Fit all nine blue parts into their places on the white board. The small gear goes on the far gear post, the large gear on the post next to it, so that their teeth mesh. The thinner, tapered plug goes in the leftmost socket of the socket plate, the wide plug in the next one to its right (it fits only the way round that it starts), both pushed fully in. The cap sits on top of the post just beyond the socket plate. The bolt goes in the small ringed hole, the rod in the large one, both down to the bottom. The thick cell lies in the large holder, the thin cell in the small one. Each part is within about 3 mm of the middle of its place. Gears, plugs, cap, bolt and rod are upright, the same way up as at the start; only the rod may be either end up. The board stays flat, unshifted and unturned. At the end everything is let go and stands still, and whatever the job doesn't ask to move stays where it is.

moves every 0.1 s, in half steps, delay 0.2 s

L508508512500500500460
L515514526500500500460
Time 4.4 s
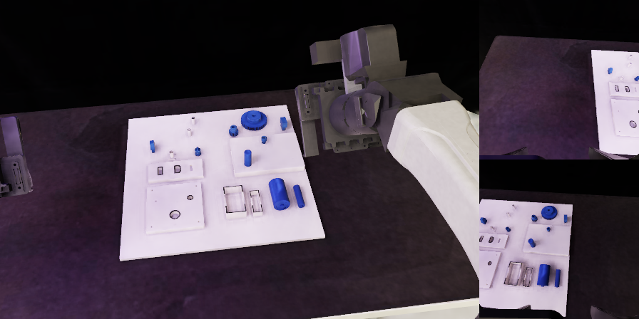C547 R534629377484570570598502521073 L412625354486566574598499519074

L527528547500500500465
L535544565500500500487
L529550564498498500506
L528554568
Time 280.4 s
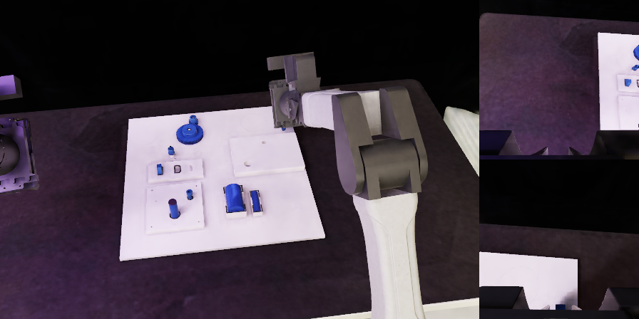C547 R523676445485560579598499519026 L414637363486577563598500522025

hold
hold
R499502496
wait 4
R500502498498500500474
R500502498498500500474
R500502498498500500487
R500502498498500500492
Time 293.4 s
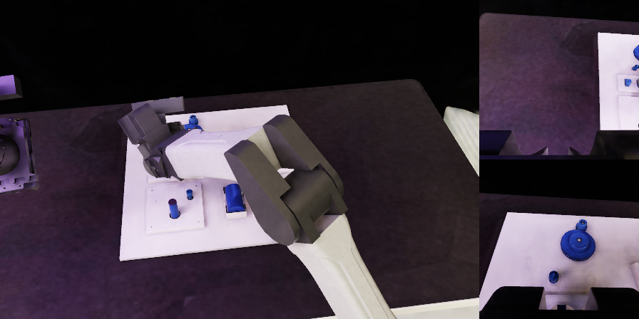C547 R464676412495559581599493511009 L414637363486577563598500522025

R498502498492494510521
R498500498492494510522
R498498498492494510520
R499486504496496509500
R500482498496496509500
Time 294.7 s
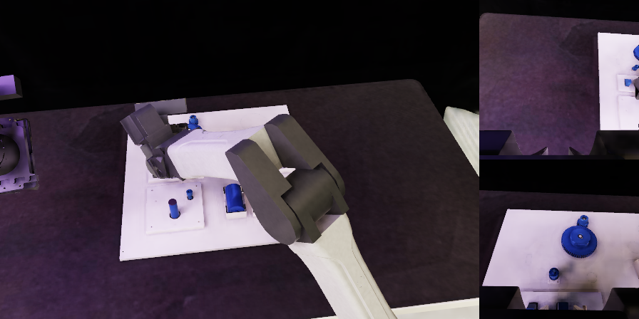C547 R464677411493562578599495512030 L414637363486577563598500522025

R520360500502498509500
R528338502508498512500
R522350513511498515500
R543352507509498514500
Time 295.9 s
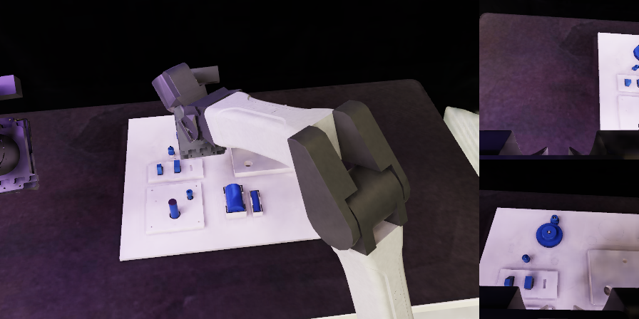C547 R483658403492571570599497515030 L414637363486577563598500522025

R585406476503492505500
R588408472503492505500
R593412469502490502500
R596412465502490502500
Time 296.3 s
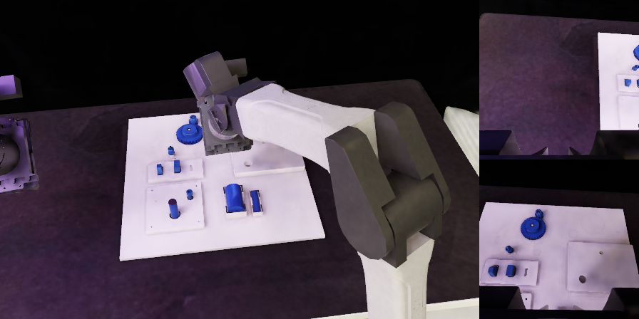C547 R495653399491574567599498516030 L414637363486577563598500522025

R596414465502490502500
R592418463502490502500
R573428467502490502500
R563432467502488502500
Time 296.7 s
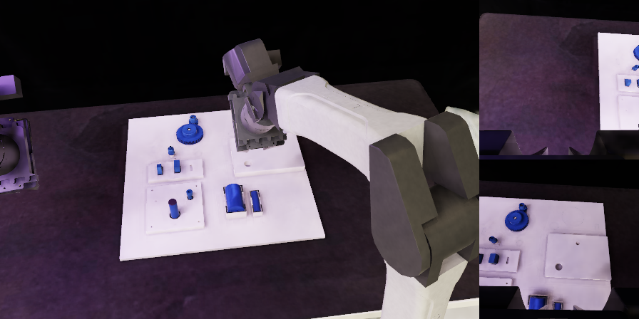C547 R509648396491576564599498516030 L414637363486577563598500522025

R556438469504488501500
R556438469504490501500
R551438472506492501500
R544436477508492502500
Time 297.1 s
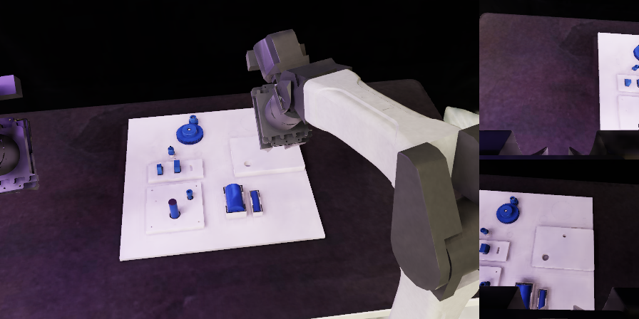C547 R517646393490579560598498519030 L414637363486577563598500522025

R535440479510492502500
R531442480510494502500
R531442482510494502500
R531442482510496502500
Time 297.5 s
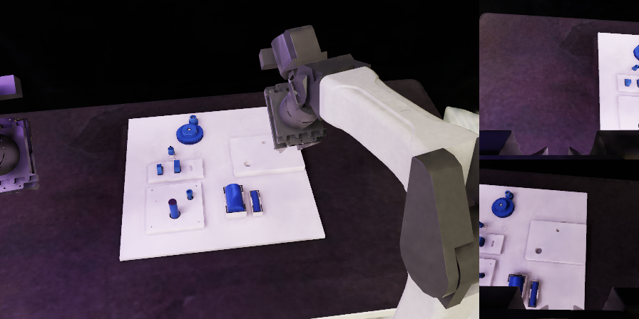C547 R521644391489580558598499520030 L414637363486577563598500522025

R532442484510496502500
R532438484512496503500
R525438487514496503500
R521438488514496503500
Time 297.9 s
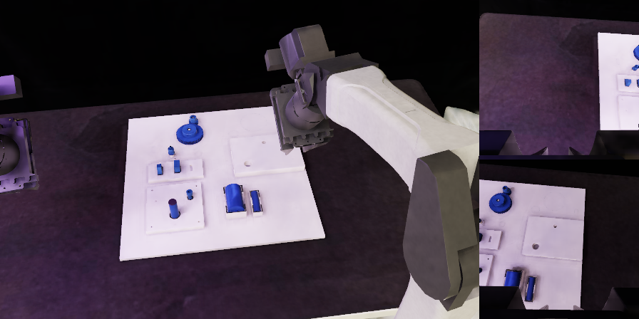C547 R524644390489582556598499521030 L414637363486577563598500522025

R517440489514496503500
R514442491514496503500
R516442493516498503500
R516442493516498503500
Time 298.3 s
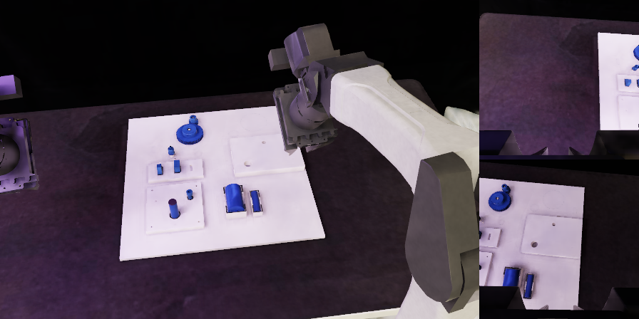C547 R524644389489582556598499521030 L414637363486577563598500522025

R513446495516498503500
R507460495512498503500
R502480498
R500496500
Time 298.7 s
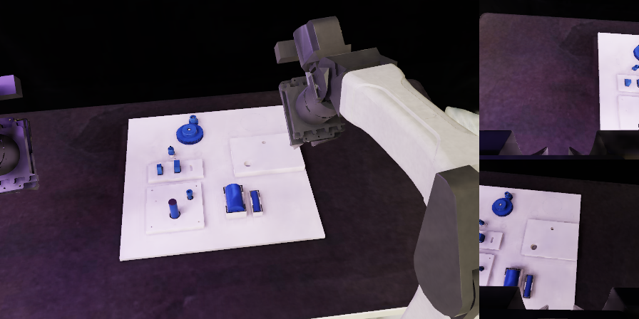C547 R526637388487578561598499522030 L414637363486577563598500522025

hold
hold
hold
hold
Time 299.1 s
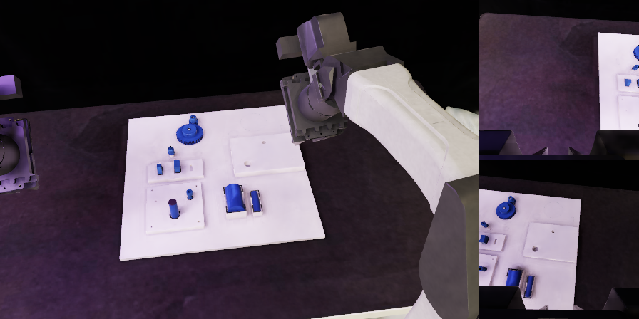C547 R526636388486578562597499523030 L414637363486577563598500522025

hold
hold
hold
hold
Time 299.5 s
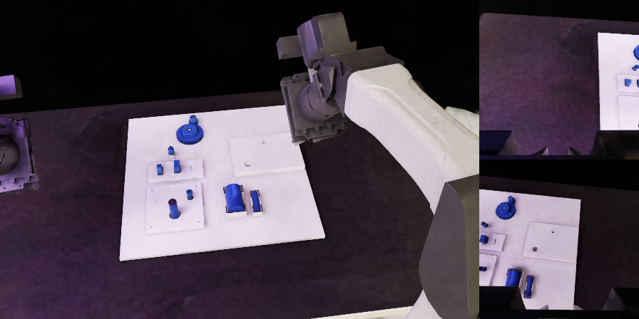C547 R526636388486578562597499523030 L414637363486577563598500522025

hold
hold
hold
hold
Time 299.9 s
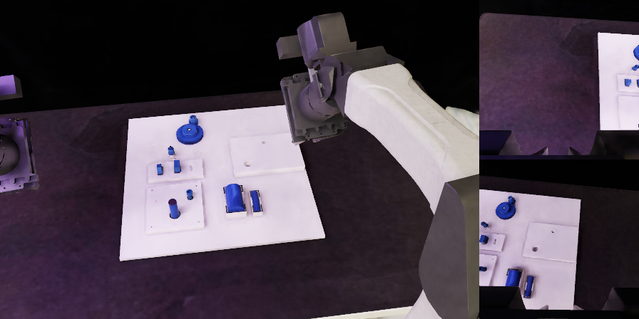C547 R526636388486578562597499523030 L414637363486577563598500522025

done
